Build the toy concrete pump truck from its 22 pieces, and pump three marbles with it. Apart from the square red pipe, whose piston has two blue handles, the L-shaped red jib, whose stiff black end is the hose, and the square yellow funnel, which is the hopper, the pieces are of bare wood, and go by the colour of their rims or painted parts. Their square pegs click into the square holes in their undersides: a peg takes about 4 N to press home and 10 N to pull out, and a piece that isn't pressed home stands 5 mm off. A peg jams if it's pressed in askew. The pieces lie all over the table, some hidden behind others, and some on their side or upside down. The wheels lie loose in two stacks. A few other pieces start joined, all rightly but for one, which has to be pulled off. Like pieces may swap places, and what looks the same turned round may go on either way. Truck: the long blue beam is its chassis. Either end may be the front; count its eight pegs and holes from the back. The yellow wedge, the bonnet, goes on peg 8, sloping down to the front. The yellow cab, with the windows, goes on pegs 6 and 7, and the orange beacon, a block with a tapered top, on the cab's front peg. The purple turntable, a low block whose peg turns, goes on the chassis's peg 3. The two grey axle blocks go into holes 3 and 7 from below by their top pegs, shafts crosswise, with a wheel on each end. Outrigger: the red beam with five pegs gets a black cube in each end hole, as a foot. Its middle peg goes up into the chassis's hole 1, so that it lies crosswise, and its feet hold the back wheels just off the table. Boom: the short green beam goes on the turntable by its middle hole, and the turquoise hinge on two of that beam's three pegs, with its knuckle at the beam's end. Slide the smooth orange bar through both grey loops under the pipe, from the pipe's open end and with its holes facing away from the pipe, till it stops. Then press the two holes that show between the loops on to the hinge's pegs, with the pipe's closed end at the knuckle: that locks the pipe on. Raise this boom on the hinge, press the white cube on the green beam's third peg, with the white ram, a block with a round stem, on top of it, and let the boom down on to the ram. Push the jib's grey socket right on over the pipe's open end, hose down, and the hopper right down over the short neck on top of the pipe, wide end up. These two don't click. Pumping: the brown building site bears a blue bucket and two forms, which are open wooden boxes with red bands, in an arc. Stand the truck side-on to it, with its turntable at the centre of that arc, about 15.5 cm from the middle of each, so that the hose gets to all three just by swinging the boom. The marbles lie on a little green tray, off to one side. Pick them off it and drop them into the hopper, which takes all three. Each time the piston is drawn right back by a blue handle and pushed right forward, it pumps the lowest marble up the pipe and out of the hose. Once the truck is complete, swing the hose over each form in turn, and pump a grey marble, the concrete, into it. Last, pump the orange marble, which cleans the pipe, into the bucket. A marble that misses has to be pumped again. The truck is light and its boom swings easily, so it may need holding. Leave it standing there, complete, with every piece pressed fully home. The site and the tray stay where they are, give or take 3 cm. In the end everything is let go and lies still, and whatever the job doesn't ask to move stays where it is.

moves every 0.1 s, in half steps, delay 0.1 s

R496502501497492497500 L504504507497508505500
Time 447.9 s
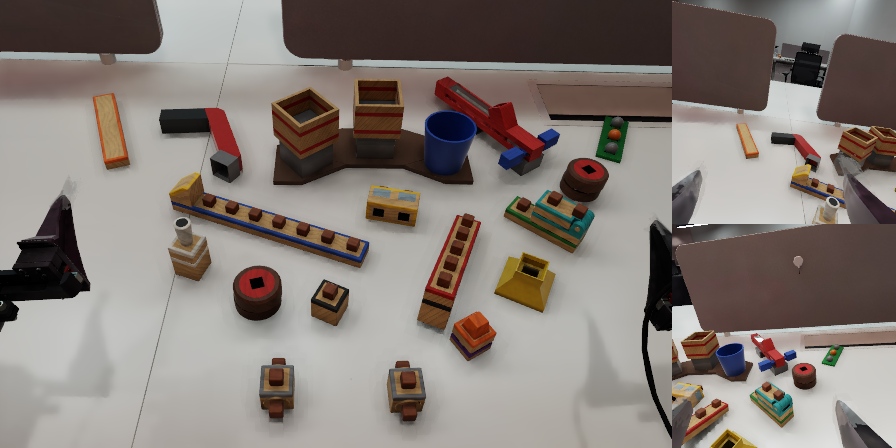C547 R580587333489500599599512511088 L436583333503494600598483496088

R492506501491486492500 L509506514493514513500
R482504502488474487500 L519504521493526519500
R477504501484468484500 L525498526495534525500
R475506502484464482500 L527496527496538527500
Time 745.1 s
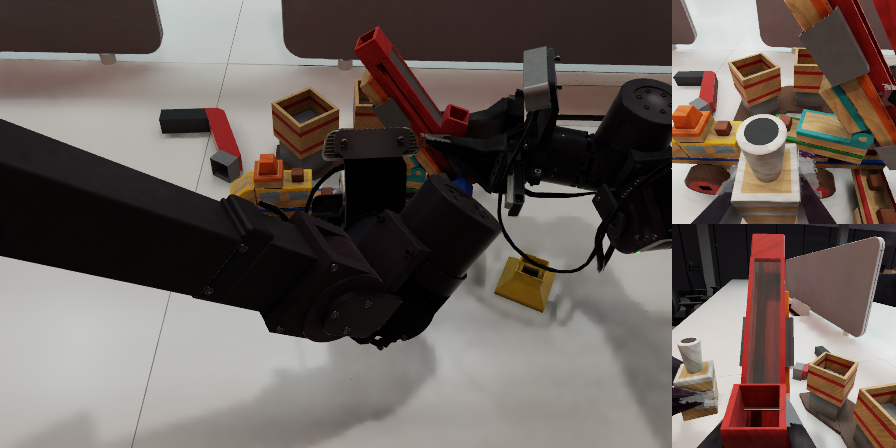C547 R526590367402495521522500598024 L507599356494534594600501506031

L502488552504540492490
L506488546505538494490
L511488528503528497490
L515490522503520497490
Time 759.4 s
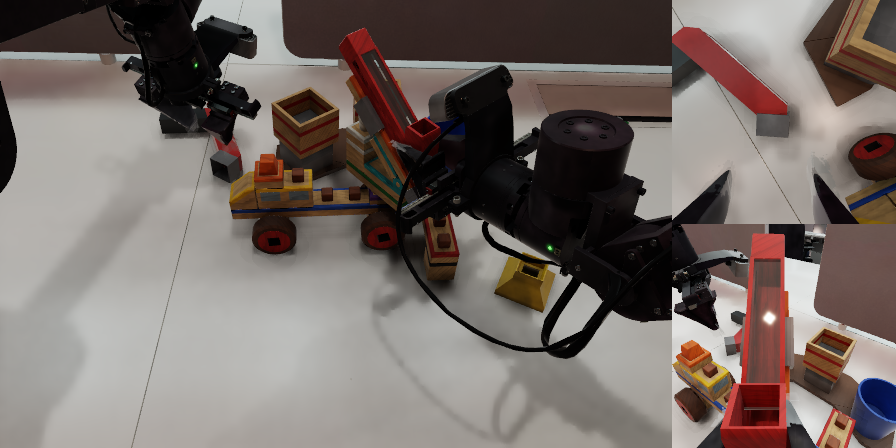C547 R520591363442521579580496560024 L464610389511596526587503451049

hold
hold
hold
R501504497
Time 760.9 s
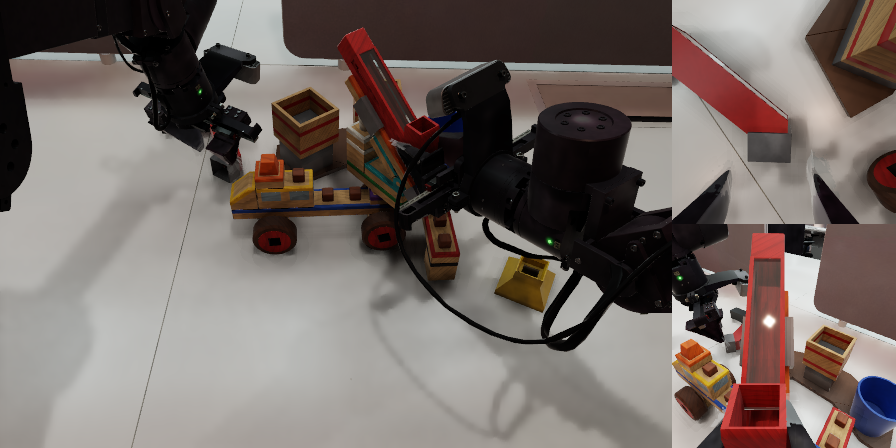C547 R519591363442522578580496560024 L465621392515596525585500448049

L506524511
L502520508
L502512506
L502510506
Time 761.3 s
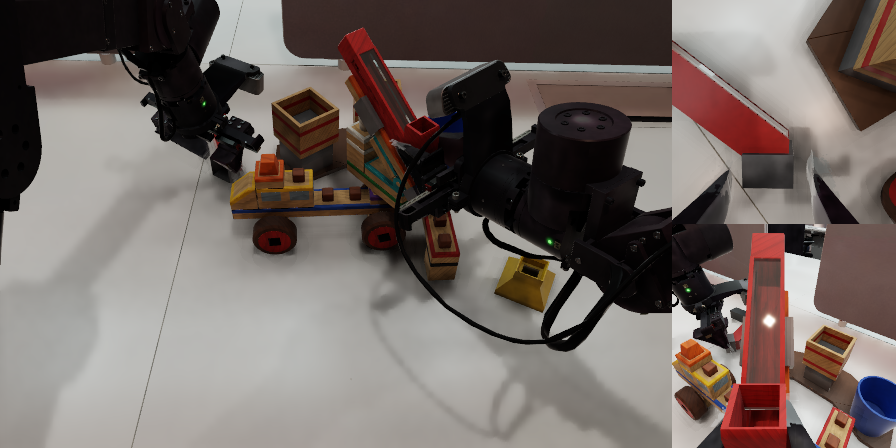C547 R520591363442522578580496560024 L465625393516595525584500446049

L504514505
L504518505
L504516505502502499500
L503510503
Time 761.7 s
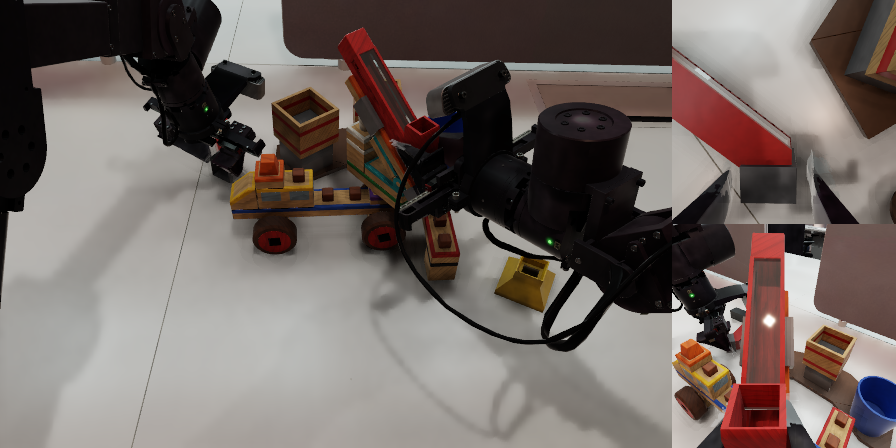C547 R520591363442522578580496560024 L465628394516595525584500446049

L503504501
hold
L503502501502502499460
L503502501502502499460
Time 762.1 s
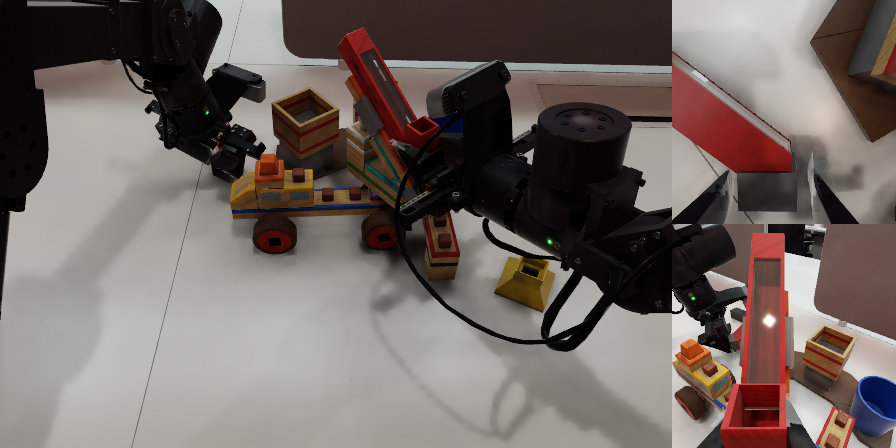C547 R520591363442522578580496560024 L465628394517595525584500446036

L503500501502500499464
L503500501500500500470
L500500500500500500470
L500500500500500500470
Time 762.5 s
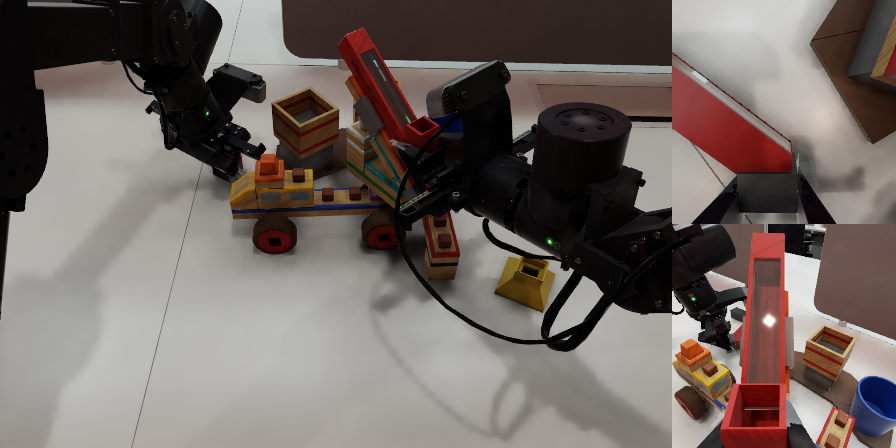C547 R520591363442522578580496560024 L466628394517595526584500446031

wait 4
L500482500
L498464501
L499438498503498495490
L503418495505496488490
L508404493511492475490
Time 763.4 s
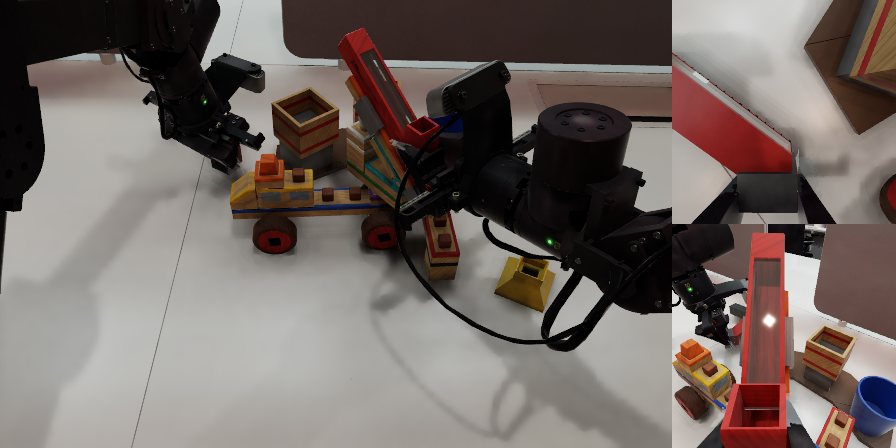C547 R520591363442522578580496560024 L466620393519595526584498446031

L512406492514490466490
L516418491515488462490
L518424492515488462490
L519426494517486461490
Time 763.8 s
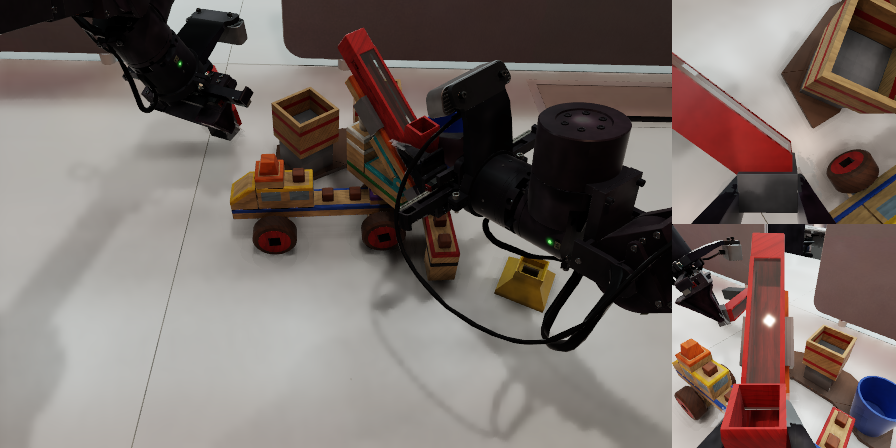C547 R520591363442522578580496560024 L468606391537586535586483451031

L520424496518486459490
L520424498518488459490
L522426497518488459490
L523430495518488459490
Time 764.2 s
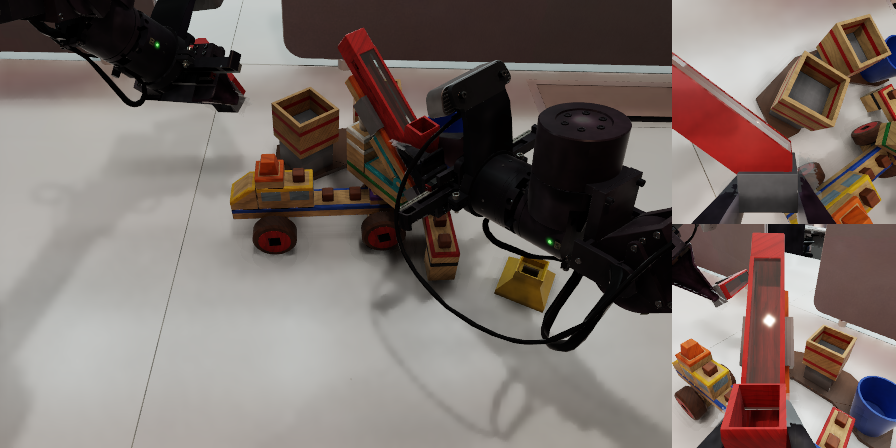C547 R520591363442522578580496560024 L471594388553571546584466457031

L526434496520488458490
L528438495520488458490
L529438497520488458490
L530440497521488460490
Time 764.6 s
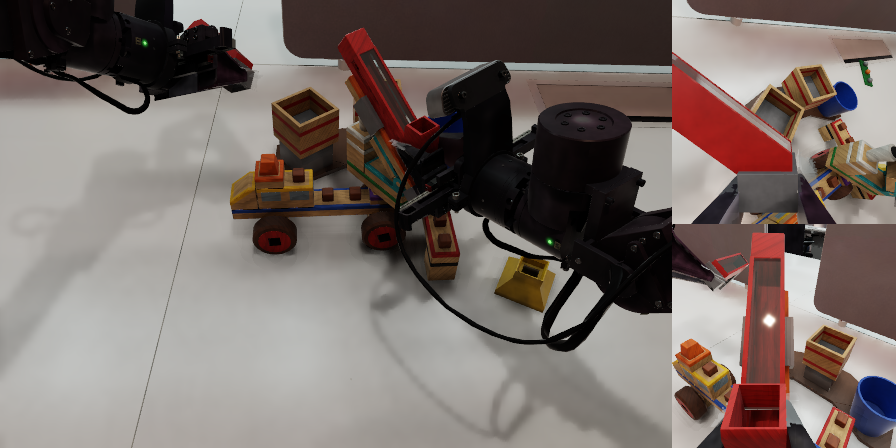C547 R520591363442522578580496560024 L475586386564552557577449461031

L532442496521488460490
L534446494520488458490
L534446494522488457490
L534446494522486457490
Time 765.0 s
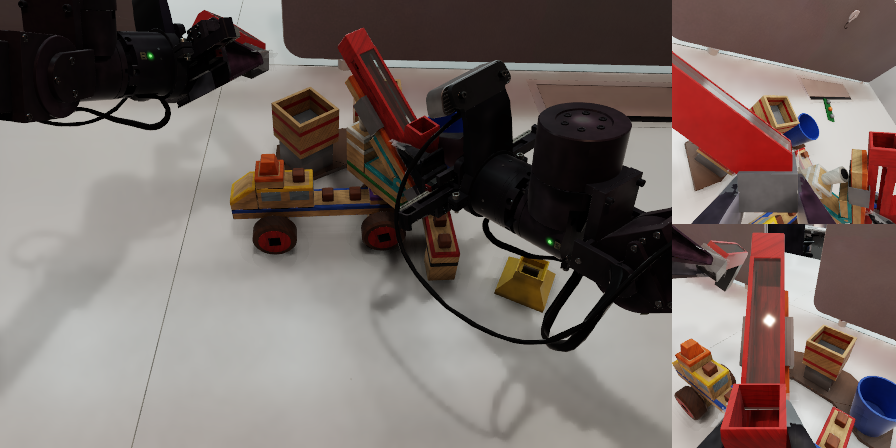C547 R520591363442522578580496560024 L482581384569530566565435462031

L530444495523484459490
L528444495523484459490
L528444495522484457490
L533446498522484457490
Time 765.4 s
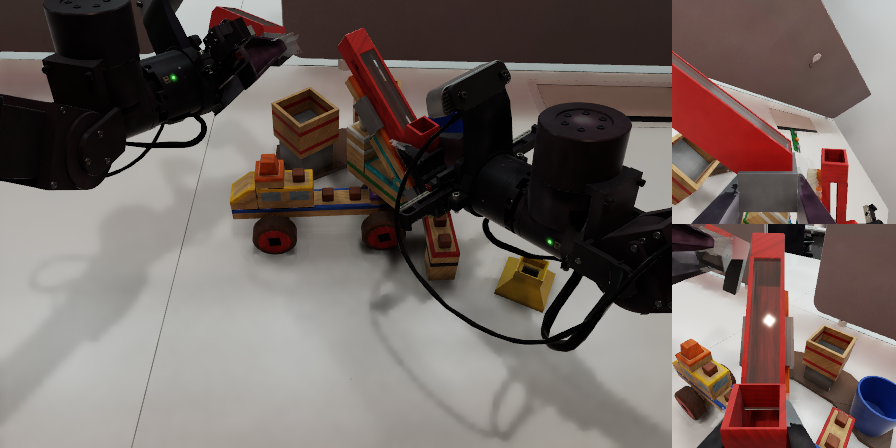C547 R520591363442522578580496560024 L489575382568506573551424459031

L535452499520484458490
L535460506518486465490
L531466511515488474490
L525470511511492482490
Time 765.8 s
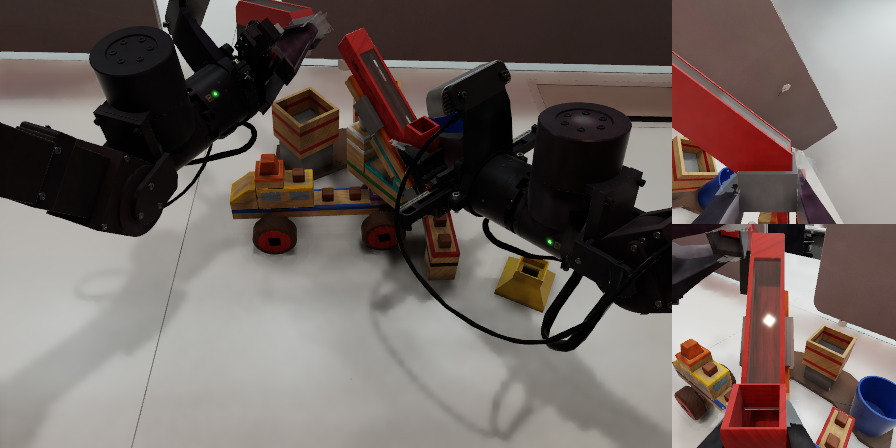C547 R520591363442522578580496560024 L498571382562487578537418456031

L513472508510494486490
L509478510508496493490
L510482512507496496490
L512484511505496496490
